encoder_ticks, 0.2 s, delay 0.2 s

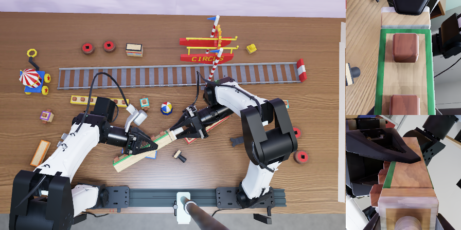R joints 18 115 66 -82 -79 16, 200 -5 162, -44 89 -13, -73 -44 -52, 31. L joints -10 82 37 -50 71 29, 163 64 155, -16 -93 -32, -48 -21 85, 31. Camera 40 21 912, 28 -2 -96, 0 -100 2
2258,3361,2801,1111,1144,2236,31,1936,2977,2473,1482,2852,2379,31

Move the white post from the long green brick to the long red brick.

2229,3378,2839,1062,1203,2209,0,1951,3022,2516,1368,2824,2474,0
